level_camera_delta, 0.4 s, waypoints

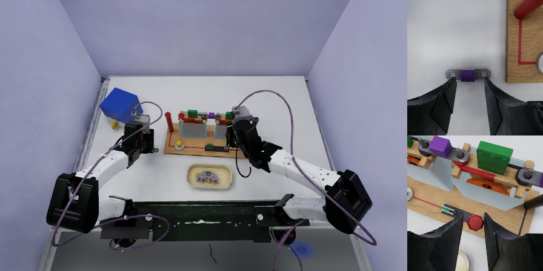R 113 787 471, -27 48 84, 96 7 26, 27. L -244 881 470, 7 70 71, 100 -2 -7, 39. Camera 942, 0 86 50, 100 0 0

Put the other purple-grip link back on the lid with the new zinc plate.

R500500500500500500499 L495506495498500503501
